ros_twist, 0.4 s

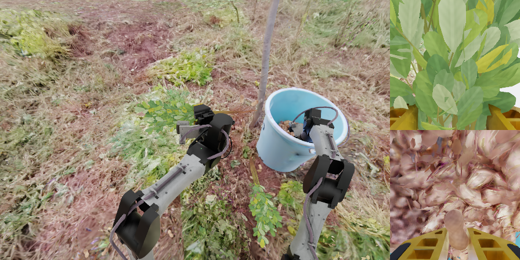R 487 -425 127, 31 -14 -94, 10 -98 18, 14. L 448 63 385, 92 37 -8, 8 -1 100, 50. Camera -106 78 876, 69 -1 -72, -2 -100 0

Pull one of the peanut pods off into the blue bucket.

right_twist: {linear: {x: -0.005, y: 0.001, z: -0.024}, angular: {x: 0.03, y: 0.09, z: 0.00}}
right_gripper: {position: 0.010}
left_twist: {linear: {x: 0.000, y: 0.000, z: 0.000}, angular: {x: 0.00, y: 0.00, z: 0.00}}
left_gripper: {position: 0.012}
